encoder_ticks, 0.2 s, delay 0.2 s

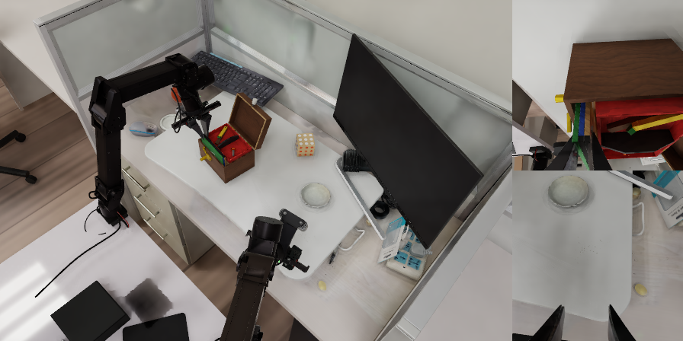R joints 30 46 41 -41 16 16, 240 -216 131, 69 10 -71, 14 -99 -1, 36. L joints 2 104 95 -80 22 -81, 342 238 114, -3 -39 -92, 99 -13 2, 12. Camera -150 -491 1063, 43 43 -79, 71 -70 0
2395,2570,2520,1582,2234,2229,36,2066,3233,3134,1136,2302,1123,12

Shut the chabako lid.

2395,2570,2520,1582,2234,2229,36,2065,3241,3138,1132,2302,1123,27
